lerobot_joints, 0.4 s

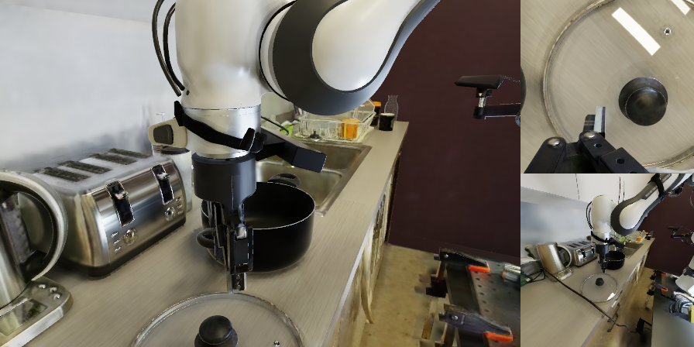R joints 29 18 4 -113 -3 132 -9, 511 325 131, -1 0 -100, -67 74 0, 68. Camera 327 646 396, 38 -87 -33, -92 -40 0
{"j1.pos": 28.6, "j2.pos": 18.0, "j3.pos": 4.0, "j4.pos": -113.2, "j5.pos": -2.9, "j6.pos": 131.7, "j7.pos": -8.8, "grip.pos": 79}

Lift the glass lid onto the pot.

{"j1.pos": 29.8, "j2.pos": 23.1, "j3.pos": 4.1, "j4.pos": -108.7, "j5.pos": -3.4, "j6.pos": 132.6, "j7.pos": -6.7, "grip.pos": 79}
